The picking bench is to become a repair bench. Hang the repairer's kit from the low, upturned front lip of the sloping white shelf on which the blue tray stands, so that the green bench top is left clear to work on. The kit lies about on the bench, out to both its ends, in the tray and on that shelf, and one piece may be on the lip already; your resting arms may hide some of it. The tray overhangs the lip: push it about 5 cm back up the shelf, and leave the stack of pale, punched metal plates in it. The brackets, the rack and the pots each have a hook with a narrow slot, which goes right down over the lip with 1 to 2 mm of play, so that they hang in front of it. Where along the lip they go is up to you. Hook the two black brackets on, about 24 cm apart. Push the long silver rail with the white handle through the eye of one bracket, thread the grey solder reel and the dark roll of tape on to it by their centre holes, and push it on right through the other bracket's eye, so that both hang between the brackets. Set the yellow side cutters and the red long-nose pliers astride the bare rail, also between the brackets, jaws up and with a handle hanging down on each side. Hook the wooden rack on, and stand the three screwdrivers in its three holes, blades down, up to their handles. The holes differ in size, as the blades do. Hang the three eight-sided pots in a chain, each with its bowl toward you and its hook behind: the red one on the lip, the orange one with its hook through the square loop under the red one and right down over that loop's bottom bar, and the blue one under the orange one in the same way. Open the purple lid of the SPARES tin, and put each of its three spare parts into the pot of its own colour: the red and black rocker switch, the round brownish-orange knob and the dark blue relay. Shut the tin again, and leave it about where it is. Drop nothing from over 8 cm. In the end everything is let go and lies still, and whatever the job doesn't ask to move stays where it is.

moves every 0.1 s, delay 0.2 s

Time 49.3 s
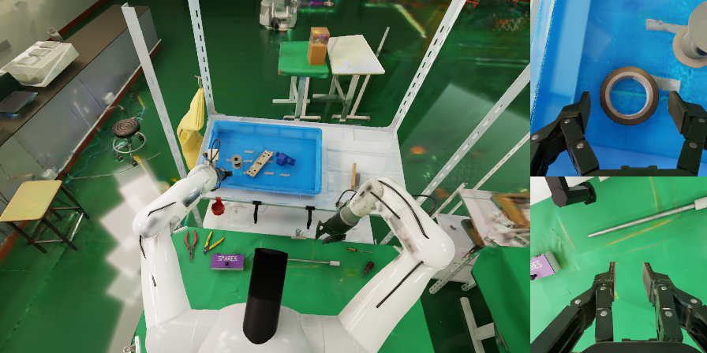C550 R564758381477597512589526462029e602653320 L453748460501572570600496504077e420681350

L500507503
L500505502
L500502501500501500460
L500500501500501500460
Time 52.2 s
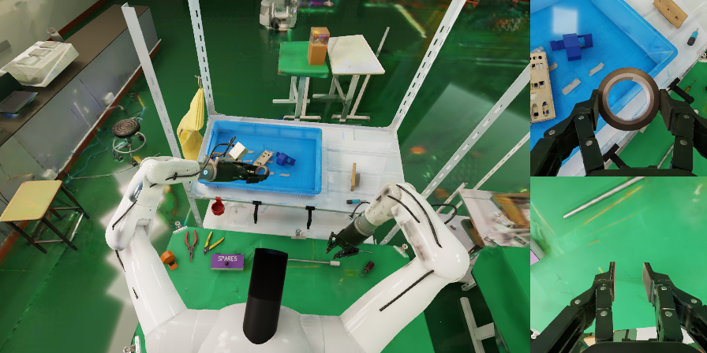C550 R573758365475597503584523451029e607652313 L506703420577548542553488416060e406681342

Re498494498 L547529463505515497490
Re498494498 L547535463504513497490
L546531464503512495490
L539524469499509489490
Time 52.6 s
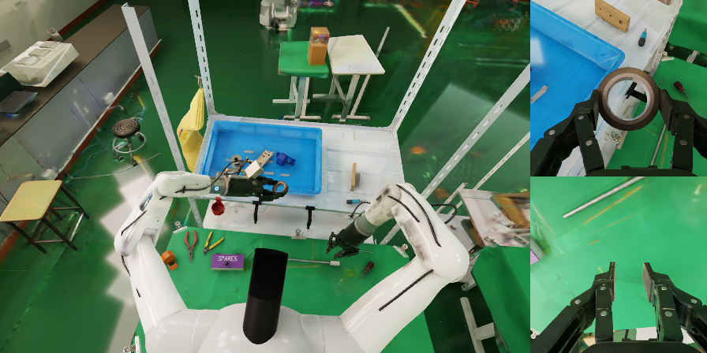C550 R573758365475597503584523451029e606651313 L524715404587541527532494406060e406697343

L534516473496506483490
L527509478491502477490
L523504480488500473490
L519507485485497473490
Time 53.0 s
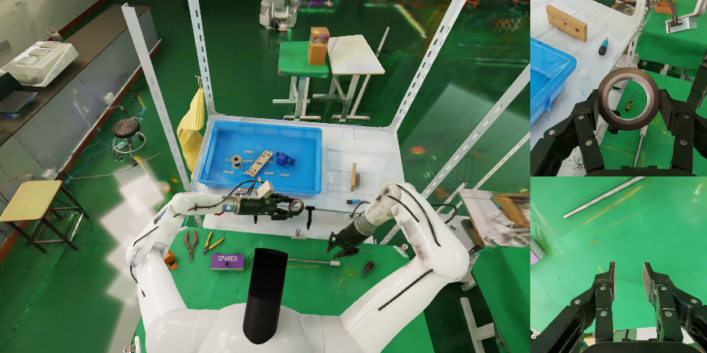C550 R573758365475597503584523451029e606651313 L538723392596522517521484404060e409718338

L516512489482495475490
L511528498476491478490
L506541507471489480490
L501556514467487483490
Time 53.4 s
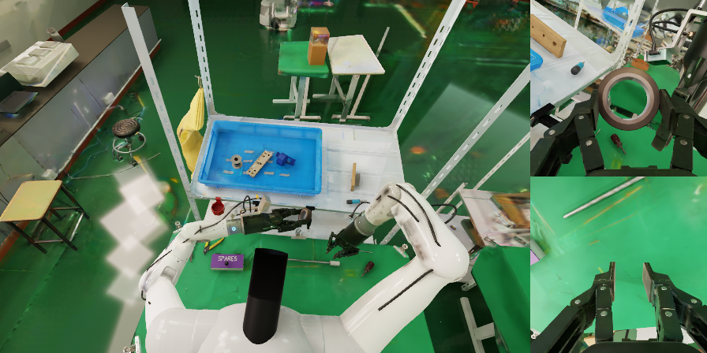C550 R573758365475597503584523451029e606651313 L545730387597493522517452414060e416742322

L498563520464485484490
L496563520465484485490
L497560519467484485490
Re498495498 L498544514476488489490
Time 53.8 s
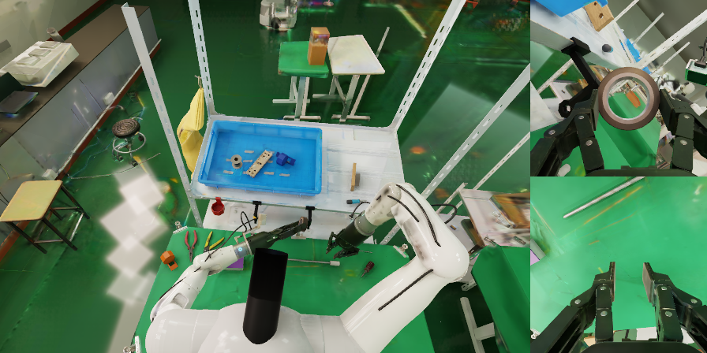C550 R573758365475597503584523451029e606650313 L545754394588490546516414451060e425757305

Re498495498 L498530510484492492490e511506487
L498511507493495496490e502501497
L499505503496498498490
L499498501
